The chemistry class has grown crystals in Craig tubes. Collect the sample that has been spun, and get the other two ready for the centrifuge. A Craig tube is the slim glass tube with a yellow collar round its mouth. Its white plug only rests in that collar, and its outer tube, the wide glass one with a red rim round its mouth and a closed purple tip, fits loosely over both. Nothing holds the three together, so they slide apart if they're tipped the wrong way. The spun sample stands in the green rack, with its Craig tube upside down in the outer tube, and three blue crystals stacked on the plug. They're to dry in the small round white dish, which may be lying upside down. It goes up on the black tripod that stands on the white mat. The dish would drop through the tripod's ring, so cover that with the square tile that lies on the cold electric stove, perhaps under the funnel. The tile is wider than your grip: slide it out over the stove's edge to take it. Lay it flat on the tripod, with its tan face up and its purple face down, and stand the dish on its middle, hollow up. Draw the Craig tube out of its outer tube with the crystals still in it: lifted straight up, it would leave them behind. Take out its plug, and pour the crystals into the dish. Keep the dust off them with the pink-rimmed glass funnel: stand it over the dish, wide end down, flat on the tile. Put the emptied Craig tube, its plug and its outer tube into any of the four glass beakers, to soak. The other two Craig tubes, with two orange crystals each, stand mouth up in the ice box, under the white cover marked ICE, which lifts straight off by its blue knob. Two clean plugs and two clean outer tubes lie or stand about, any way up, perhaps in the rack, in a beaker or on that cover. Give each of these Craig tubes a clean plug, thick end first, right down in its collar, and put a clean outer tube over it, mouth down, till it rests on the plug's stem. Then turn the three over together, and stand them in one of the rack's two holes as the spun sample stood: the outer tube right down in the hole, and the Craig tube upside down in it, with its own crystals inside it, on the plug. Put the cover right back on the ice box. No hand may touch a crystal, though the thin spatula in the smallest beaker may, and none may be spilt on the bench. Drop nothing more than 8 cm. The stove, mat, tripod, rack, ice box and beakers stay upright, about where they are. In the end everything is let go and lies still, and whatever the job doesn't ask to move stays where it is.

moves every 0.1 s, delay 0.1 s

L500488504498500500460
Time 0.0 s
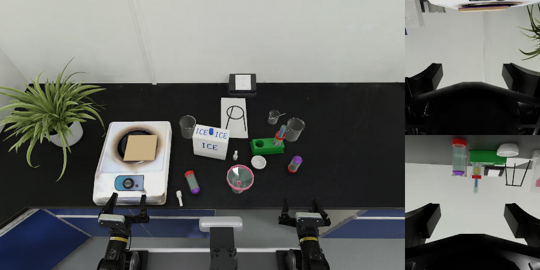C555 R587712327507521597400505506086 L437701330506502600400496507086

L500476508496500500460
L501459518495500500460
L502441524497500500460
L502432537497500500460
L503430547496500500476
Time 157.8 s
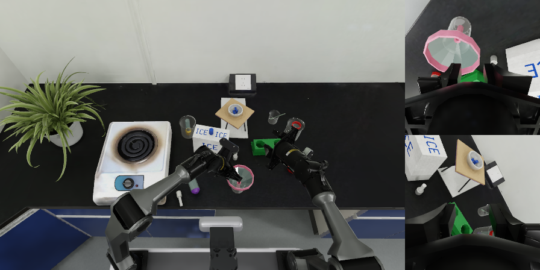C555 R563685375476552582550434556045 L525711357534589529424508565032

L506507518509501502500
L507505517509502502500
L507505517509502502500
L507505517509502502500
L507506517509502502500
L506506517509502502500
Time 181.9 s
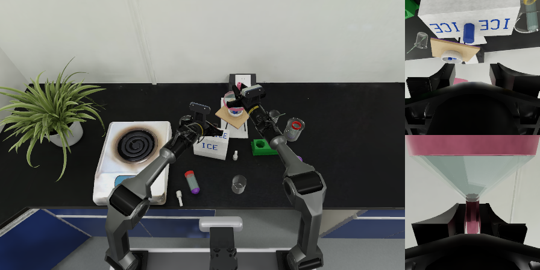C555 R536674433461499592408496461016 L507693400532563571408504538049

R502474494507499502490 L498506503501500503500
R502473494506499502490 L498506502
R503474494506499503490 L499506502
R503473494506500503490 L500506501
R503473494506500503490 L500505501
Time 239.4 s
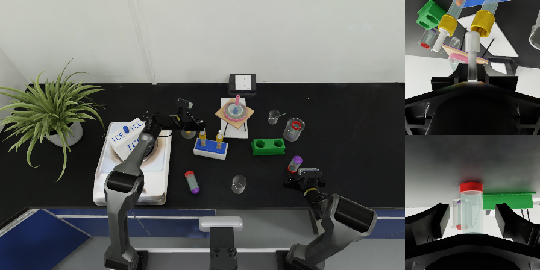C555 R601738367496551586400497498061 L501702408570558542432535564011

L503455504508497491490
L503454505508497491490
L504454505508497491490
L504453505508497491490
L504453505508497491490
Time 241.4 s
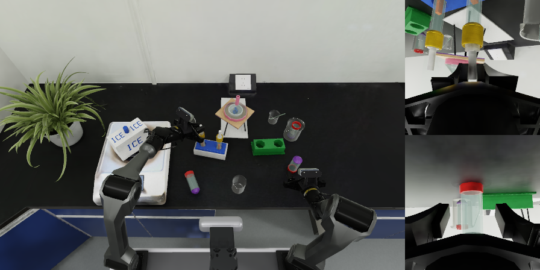C555 R601738367496551586400497498061 L500708407567548557431511571011

L505460498507498492490
L504461498506498493490
L505460498506498493490
L505460498506498493490
L505460498506499493490
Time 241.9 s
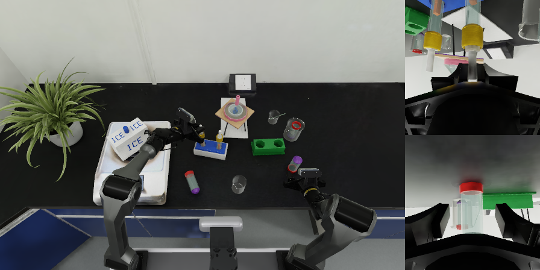C555 R601738367496551586400497498061 L500708407566547558430511571011

L505460498506499493490
L505459498506499493490
L505460498506499493490
L505459498506499493490
L505459498506499493490
L505459498506499493490
L505459498506499493490
L505460498506499493490
L504463498506499493490
L504465498505499494490
L504466498505499494490
L504468498505499494490
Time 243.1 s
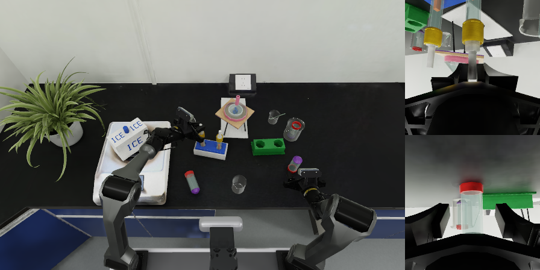C555 R601738367496551586400497498061 L500706407566546559430510571011

L504468498505499494490
L504468498504499494490
L504468498504499494490
L504468498505499494490
L504469498505499494490
L504469498505499495490
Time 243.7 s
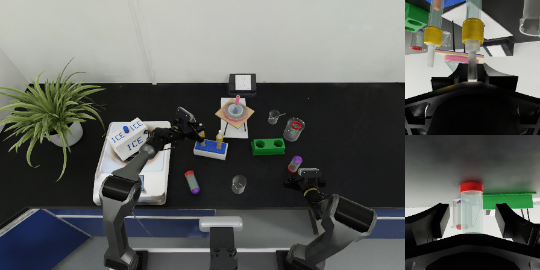C555 R601738367496551586400497498061 L500706407567546559430511571011

L504469498505499495490
L504468498505499494490
L504469498504499494490
L504469498504499495490
L504469498504499494490
L504469498505499495490
L504468498505499495490
L504468498505499495490
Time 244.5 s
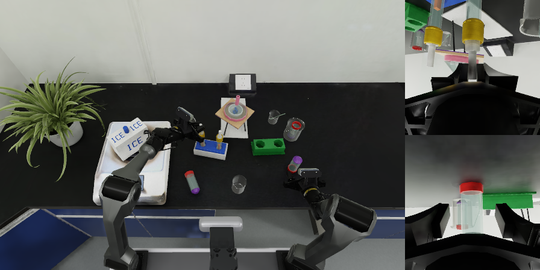C555 R601738367496551586400497498061 L500706407567546559430511571011

L504469498505499495490
L504469498505499495490
L504469498505499495490
R498500513502499499500 L504470498505500495519
R497499525504498497500 L504471498505500495519
R497501529505497497500 L504472497505500495514
R497503527505498497500 L504473497505500494500
R497505521503498499500 L498464493504499494500
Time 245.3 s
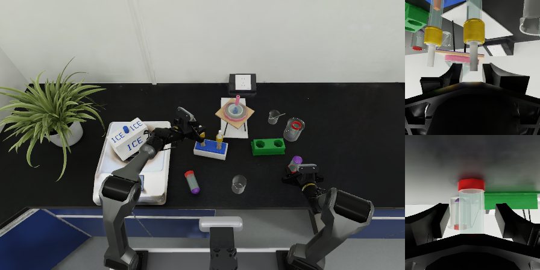C555 R601739374496549587400499496061 L500706407567546559430510571028

R497505517 L491453489504499495500
R497501511 L486444485503496493500
R497498506 L483442482501494491500
R497496503 L487452482498490488500
R497496502 L491462484495487485500
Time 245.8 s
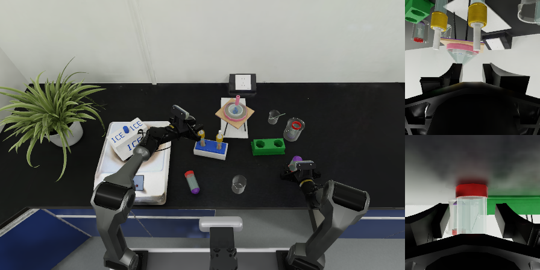C555 R601742379496548588400499495061 L496696403566544561428512568028

R498495502502499499460 L494469486493485483500
R498495501502499499460 L496472487493484482500
R497495501502499499460 L499471485494483481534
R498495501501500499463 L499471485494483481534
R498495501501500500463 L499471483493482479520
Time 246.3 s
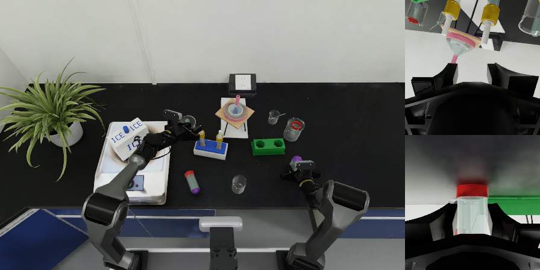C555 R601742379496548588400500495038 L494692396561542567421533551050

R497496501501499500463 L498471480492481478500
R497496501 L498472478492480477500
R497496501 L497472478492480476500
R497495501 L497474478493481476500
R497495501 L496476478494481476500
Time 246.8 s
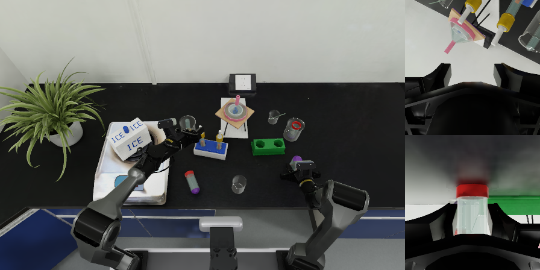C555 R601742379496548588400500495038 L494687387553538576423559524061

R497496501 L496477477494482475500
R497496501 L496477477494482474500
R497496501 L496477476495483474500
R497496501 L496478476496484473500
R497496501 L496478476496485473500
